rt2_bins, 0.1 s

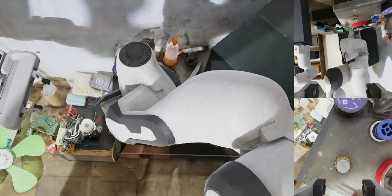R 516 33 70, -2 1 -100, 52 -85 -2, 46. L 469 267 192, -9 -100 0, 99 -9 10, 59. Camera 189 -31 959, 36 4 -93, 11 -99 0

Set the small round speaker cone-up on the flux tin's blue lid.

0 129 129 126 128 128 128 102 129 127 127 125 130 130 54
